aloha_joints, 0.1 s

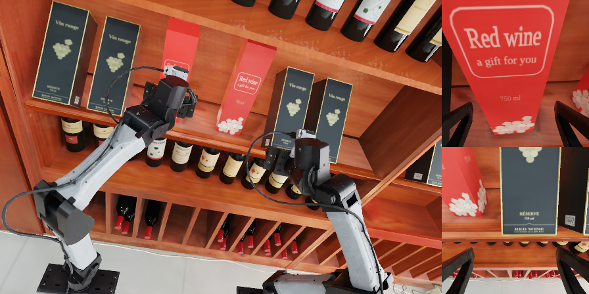R joints 39 67 101 -66 34 19, 268 -202 801, 90 1 -43, 1 -100 1, 97. L joints -32 85 106 -37 -30 -7, 396 151 833, 97 -2 -23, -3 -100 -2, 97. Camera -303 130 1324, 71 -18 -68, 2 -96 27
[-0.560, 1.480, 1.854, -0.641, -0.518, -0.120, 0.98, 0.683, 1.174, 1.768, -1.146, 0.599, 0.330, 0.99]

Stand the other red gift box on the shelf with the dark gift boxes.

[-0.654, 1.389, 1.794, -0.686, -0.628, -0.158, 1.00, 0.683, 1.174, 1.768, -1.146, 0.599, 0.330, 1.00]
